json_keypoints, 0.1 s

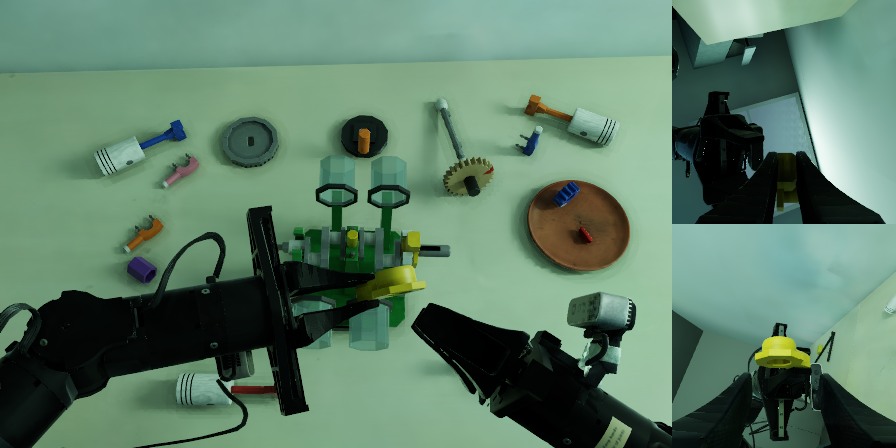R 165 -64 371, 56 82 11, 25 -5 -97, 51. L 195 -3 361, 23 -95 -20, 95 18 26, 15. Camera 18 12 855, 44 0 -90, -2 -100 -1
{"right": {"points": [98.2, -162.7, 358.5, 156.2, -62.3, 405.8, 174.2, -65.6, 336.8]}, "left": {"points": [167.4, 111.2, 385.2, 212.1, 0.2, 365.5, 178.7, -6.1, 356.3]}}

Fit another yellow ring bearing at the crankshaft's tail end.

{"right": {"points": [97.1, -163.9, 358.1, 155.6, -64.5, 406.8, 173.7, -67.0, 337.9]}, "left": {"points": [167.4, 111.1, 385.2, 205.0, -1.2, 363.6, 186.0, -4.8, 358.4]}}
